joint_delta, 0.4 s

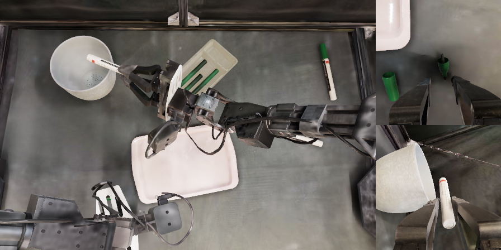R joints -22 34 17 0 -52 -74, 240 109 138, 39 92 0, 24 -10 97, 13. L joints -7 16 26 1 49 -26, -45 119 18, 0 2 -100, -96 -29 0, 25. Camera -3 -5 703, 25 -1 -97, 1 -100 1

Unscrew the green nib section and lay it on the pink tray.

R499499500499498500487 L500475484499526504501
